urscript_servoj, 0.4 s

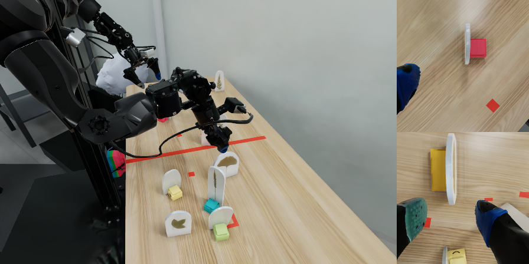R joints 33 25 -33 77 31 -17 -75, 376 -165 138, 36 -2 -93, 11 -99 7, 39. L joints -19 -91 66 94 -53 -27 -5, 229 271 162, 44 -47 -77, -73 -68 0, 93. Camera 196 -592 526, 21 78 -59, 96 -27 0
servoj([0.5758, 0.4296, -0.5761, 1.3498, 0.5381, -0.2887, -1.3070]) # right
rq_move(149) # right
servoj([-0.3318, -1.5927, 1.1547, 1.6426, -0.9323, -0.4674, -0.0937]) # left
rq_move(2) # left

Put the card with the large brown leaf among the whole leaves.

servoj([0.6026, 0.4067, -0.5840, 1.3037, 0.5381, -0.2798, -1.3030]) # right
rq_move(148) # right
servoj([-0.3318, -1.5927, 1.1546, 1.6415, -0.9324, -0.4676, -0.0937]) # left
rq_move(0) # left
